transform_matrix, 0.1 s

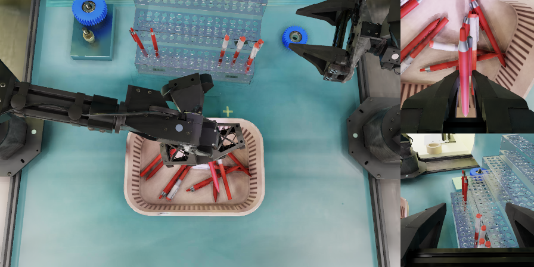R 145 -182 269, 26 96 -12, 96 -26 1, 63. L -55 -24 127, 2 -18 -98, 23 -96 17, 11. Camera -161 6 793, 21 -2 -98, 0 -100 2
right matrix: 0.023 0.964 0.263 0.145 0.118 -0.264 0.957 -0.182 0.993 0.009 -0.120 0.269; gripper: 0.063
left matrix: 0.973 0.229 0.019 -0.055 0.228 -0.958 -0.175 -0.024 -0.021 0.175 -0.984 0.127; gripper: 0.011

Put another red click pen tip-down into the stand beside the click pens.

right matrix: 0.024 0.964 0.264 0.145 0.119 -0.265 0.957 -0.182 0.993 0.009 -0.121 0.269; gripper: 0.064
left matrix: 0.926 0.081 0.370 0.000 0.180 -0.954 -0.240 -0.001 0.333 0.289 -0.898 0.176; gripper: 0.000
